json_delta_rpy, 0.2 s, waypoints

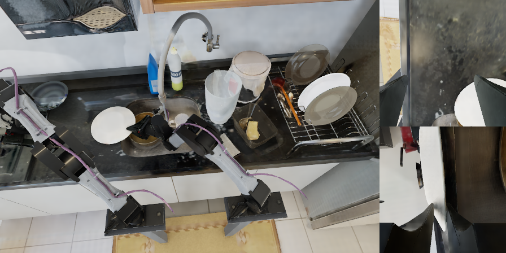R 402 275 190, 52 83 -17, -9 -15 -98, 16. L 279 558 379, -6 48 -88, 100 8 -2, 86. Camera -164 17 1087, 52 -2 -85, -9 -100 -3

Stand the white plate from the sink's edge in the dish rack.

{"right": {"position": {"x": -9.6, "y": -14.2, "z": 102.8}, "rotation": {"roll": 9.4, "pitch": -3.6, "yaw": -5.8}, "grip": 0.00}, "left": {"position": {"x": 0.1, "y": 0.1, "z": 0.0}, "grip": 1.00}}
